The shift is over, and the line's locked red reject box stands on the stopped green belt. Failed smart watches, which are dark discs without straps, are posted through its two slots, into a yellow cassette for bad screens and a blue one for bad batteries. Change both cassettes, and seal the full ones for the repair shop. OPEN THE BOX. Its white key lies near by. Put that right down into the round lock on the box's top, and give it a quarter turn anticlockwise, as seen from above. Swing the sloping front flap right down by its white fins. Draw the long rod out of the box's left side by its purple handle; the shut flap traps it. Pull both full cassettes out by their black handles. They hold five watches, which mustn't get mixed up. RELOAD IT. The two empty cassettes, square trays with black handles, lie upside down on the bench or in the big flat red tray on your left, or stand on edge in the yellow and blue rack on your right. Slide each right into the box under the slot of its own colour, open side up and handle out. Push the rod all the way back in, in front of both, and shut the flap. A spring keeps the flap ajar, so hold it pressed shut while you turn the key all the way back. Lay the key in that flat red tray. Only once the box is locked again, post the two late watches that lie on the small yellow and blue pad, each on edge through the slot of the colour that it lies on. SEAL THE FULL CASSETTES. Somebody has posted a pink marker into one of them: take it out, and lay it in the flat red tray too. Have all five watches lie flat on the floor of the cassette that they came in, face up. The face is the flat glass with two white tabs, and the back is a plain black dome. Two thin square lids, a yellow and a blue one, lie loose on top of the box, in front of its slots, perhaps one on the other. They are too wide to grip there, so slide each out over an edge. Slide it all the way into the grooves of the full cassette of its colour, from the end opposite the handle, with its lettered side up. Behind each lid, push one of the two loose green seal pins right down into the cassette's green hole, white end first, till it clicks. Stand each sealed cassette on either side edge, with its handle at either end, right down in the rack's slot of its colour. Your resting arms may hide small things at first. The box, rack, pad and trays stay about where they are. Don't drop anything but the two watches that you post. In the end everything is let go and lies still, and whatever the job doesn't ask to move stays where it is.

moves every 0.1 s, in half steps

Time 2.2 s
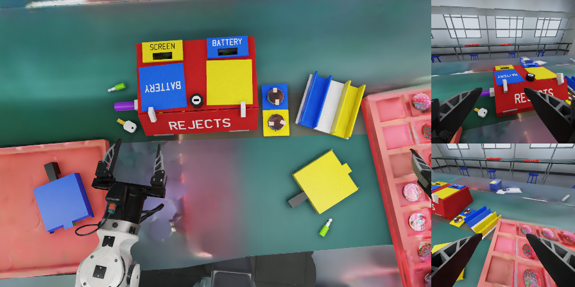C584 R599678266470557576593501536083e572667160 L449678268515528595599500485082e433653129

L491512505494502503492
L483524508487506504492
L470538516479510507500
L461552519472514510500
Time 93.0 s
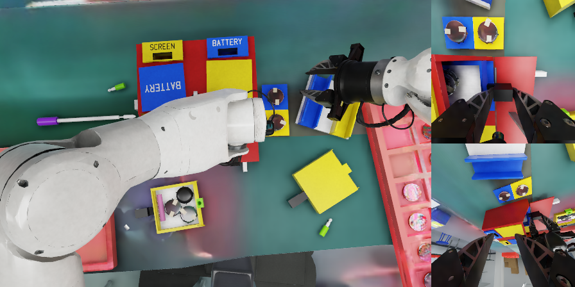C584 R535673300438575523465500406041e582569230 L499706274500600501504501400032e450586246

L503490448
L505490430
L504492428
L504494444
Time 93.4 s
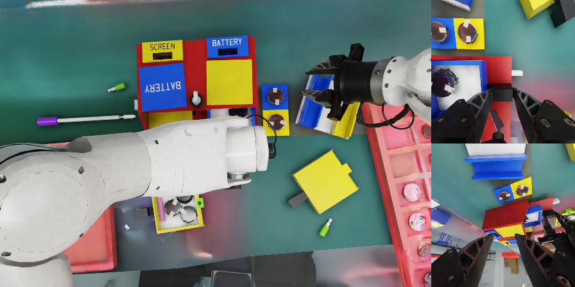C584 R535673300438575523465500406041e582569230 L499704262500600501504501400032e447584245

L503488446e505476493
L504482440e505468491
L503486450
L507480450
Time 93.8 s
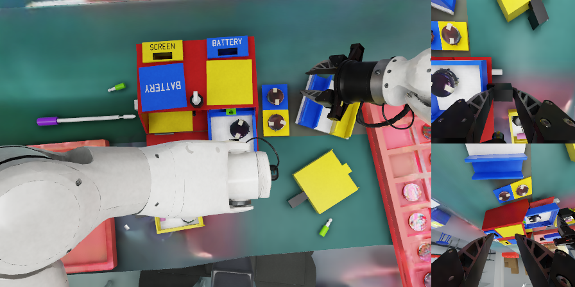C584 R535673300438575523465500406041e582569230 L500702251500600500504500400032e448579244

L509470447500498500490
L508474455e512466487
L525486461500488498490e532478490
L544490459502478500490
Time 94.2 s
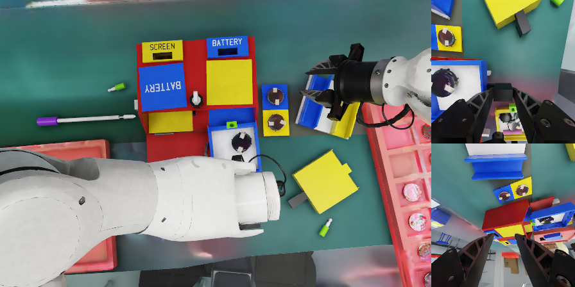C584 R535673300438575523465500406041e582569230 L503697242500600500512500401032e451575242

L539494465500484500490
L541498467500478500490
L546502462500466500490
L552504459500464498490
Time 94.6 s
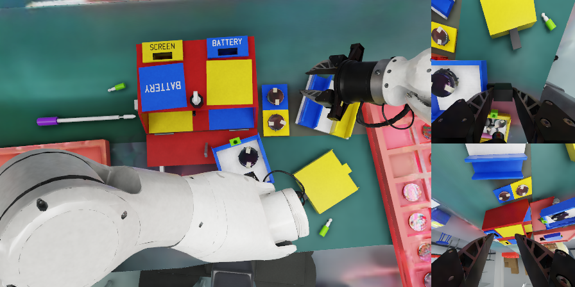C584 R535673300438575523465500406041e582569230 L512697234500600500532500405032e460576242

L543506465500462498490
L540508469500462500490
L538510471500462500490
L536512475502462498490e506554517
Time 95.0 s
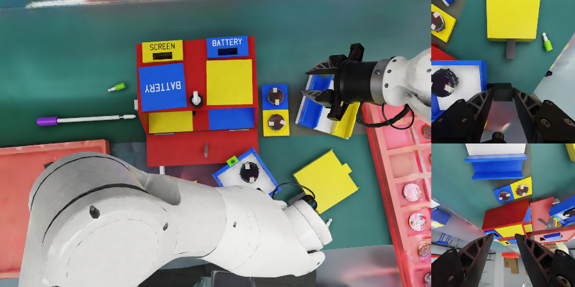C584 R535673300438575523465500406041e582569230 L520699228500600501558501418032e467579241

L531512476500462500490e493570523
L528514471496460499490
L529514478500460498490
L525516479500462500490e496568512
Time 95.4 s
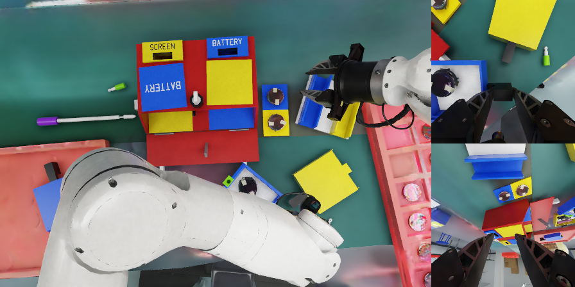C584 R535673300438575523465500406041e582569230 L525702223500600501579501438032e468590244

L523518481500462500490e486584514
L521520481498460498490
L521518483498460498490
L518518486498462500490e490570501
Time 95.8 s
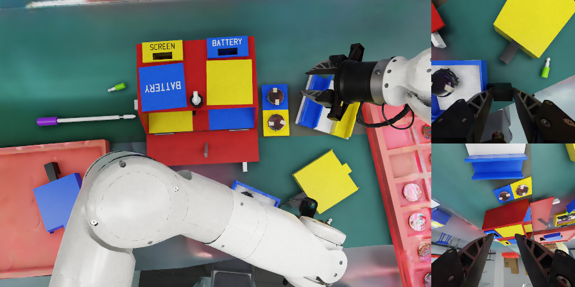C584 R535673300438575523465500406041e582569230 L529706220500600501593500463032e467603245

L516518486498462500490e484584500
L510526489498472500490
L507528495500486500490
L504526499500492500490e489554492
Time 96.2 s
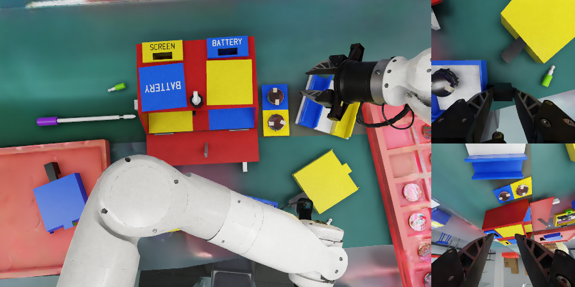C584 R535673300438575523465500406041e582569230 L531710218500600501598500479032e466614244

L503520496500494500490e481562491
L501516494498494500490
L502514498
L502516502
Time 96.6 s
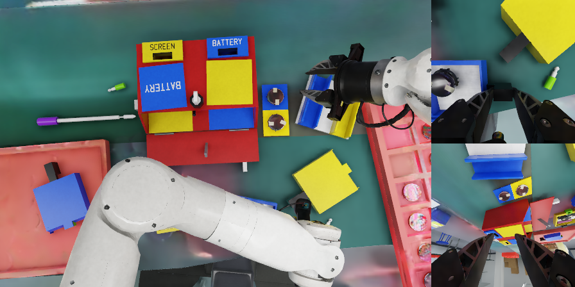C584 R535673300438575523465500406041e582569230 L531714218500600501598500481032e464622243

L500516502e489532492
L500514500e489534490
L501508496
hold
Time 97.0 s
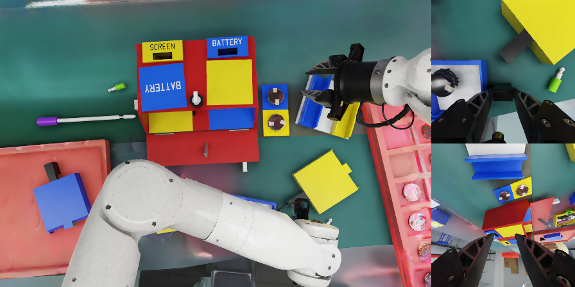C584 R535673300438575523465500406041e582569230 L531716218500600501598500481032e462626242

hold
hold
L500500500500500500514
L500500500500500500509
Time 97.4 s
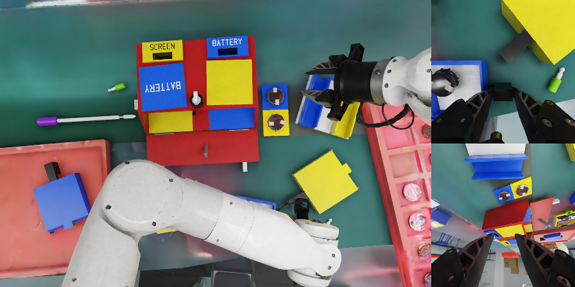C584 R535673300438575523465500406041e582569230 L531716218500600501598500481037e462626242

L500500500500500500506
hold
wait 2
L500480500
L500462500
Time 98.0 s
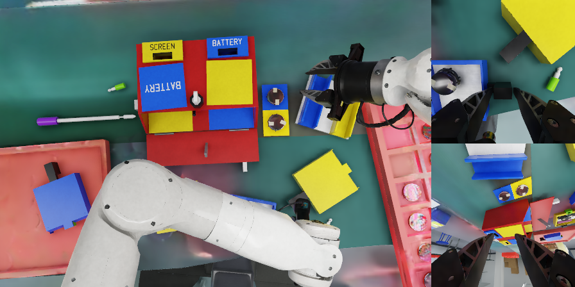C584 R535673300438575523465500406041e582569230 L531713218500600500598500481041e462625242

L500444500
L500436500
L500448500
L498464500e491490505
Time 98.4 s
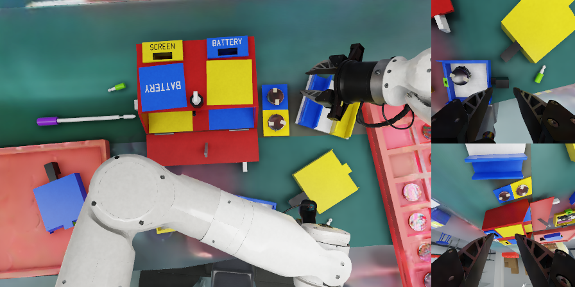C584 R535673300438575523465500406041e582569230 L532703218500600501598500481041e461620244

L496484499
L500494500
hold
hold
L489502505500502500500e494494503
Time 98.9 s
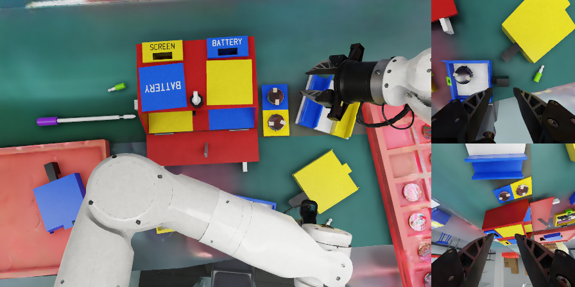C584 R535673300438575523465500406041e582569230 L531701218500600501598500481041e460619244

L467508520506510503500e481474509
L434516540511520506500e465448518
L403516549511526508500e449422519
L370512551509526511500e433402515
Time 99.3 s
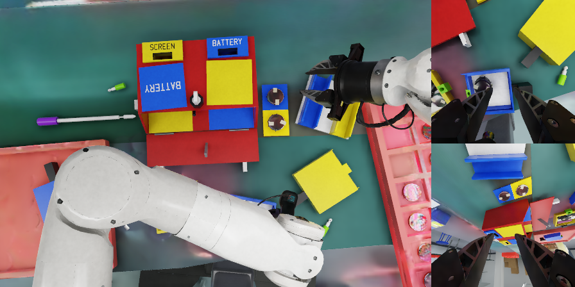C584 R535673300438575523465500406041e582569230 L516704226497600507594505468041e452608247

L345502542502524512500e427388504
L332492522496520514500e420380491
L331480497488514515500e422384477
L343470471480506511500e426392464
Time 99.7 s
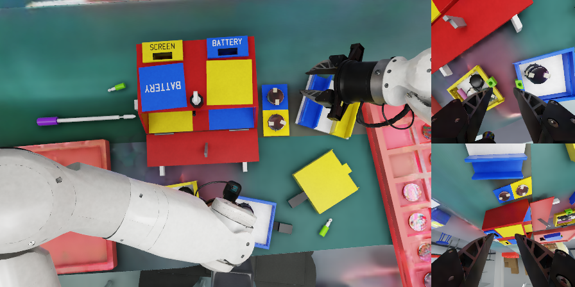C584 R535673300438575523465500406041e582569230 L483702229489599502589510456041e437586245

L369464454479498505500e431404456
L399462444480496501500e442422454
L431468446484494500500e457444462
L462480465490494501500e475468476
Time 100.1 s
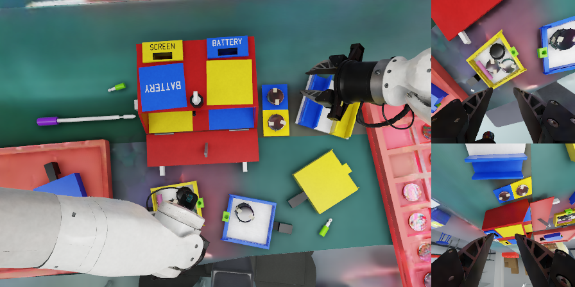C584 R535673300438575523465500406041e582569230 L465696219489599489590506457041e426571237

L486492484e491488491
L497498496
hold
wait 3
L496500503e496498497
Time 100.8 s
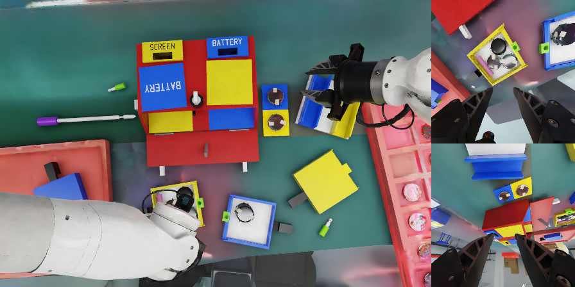C584 R535673300438575523465500406041e582569230 L464695218488599488590505458041e425570236

L480500515502494500500e489492490
L461500533508488503500e480484483
L441500549511484506500e471478474
L424498556511480506500e464474467
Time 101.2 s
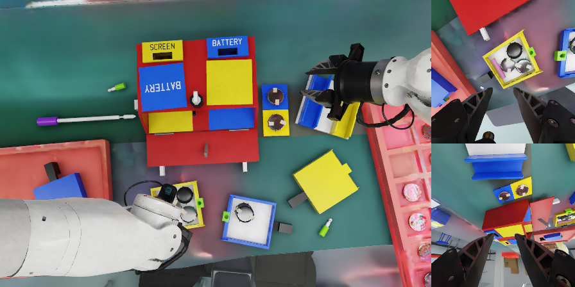C584 R535673300438575523465500406041e582569230 L454695225487599492594509466041e420567231

L405494560513474506500e456472456
L393492558515470506500e450472449
L384490549513468506500e447474442
L380488536514468504500e446478436
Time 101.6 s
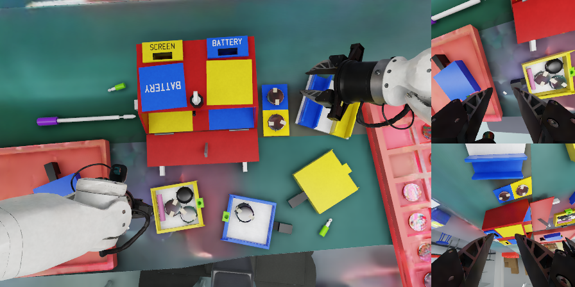C584 R535673300438575523465500406041e582569230 L432694235485599498598515488041e410561221

L382490522514466502500e445482430
L386494505510466499500e445490428
L396500490508468497500e447498426
L408508478507470493500e451504427
